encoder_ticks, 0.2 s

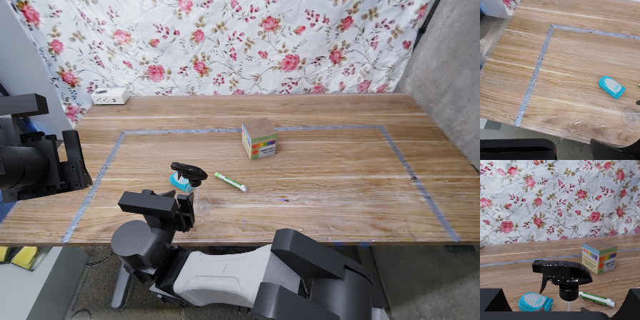R joints 68 130 86 47 78 -1, 345 170 145, 99 -17 1, -17 -99 -2, 43. L joints 24 71 79 -52 8 8, 293 361 254, 70 16 -69, 22 -98 0, 74. Camera 7 30 615, 69 0 -72, -1 -100 -2
2825,3532,3024,2578,2936,2039,43,2318,2861,2949,1453,2136,2137,74

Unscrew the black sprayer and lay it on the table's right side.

2821,3549,3024,2558,2950,2051,44,2318,2861,2945,1458,2135,2136,74
